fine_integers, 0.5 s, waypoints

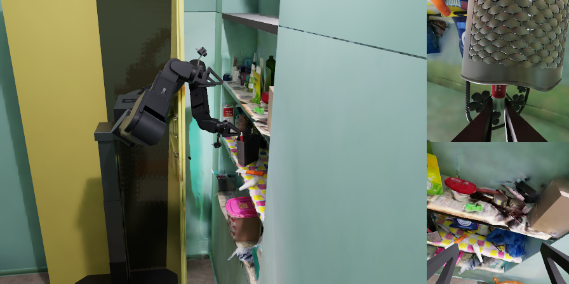R 345 -303 459, 93 0 -37, 10 -96 27, 99. L 498 -7 152, 89 -41 -21, 40 91 -8, 13. Camera 128 -1757 758, 13 93 -34, 99 -14 0
34548,-30290,45861,24466,3572,16585,9937,49826,-738,15195,3037,17671,-3698,1343

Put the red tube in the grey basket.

34548,-30290,45861,24466,3572,16585,9937,49950,-281,14135,2944,17715,-3652,0
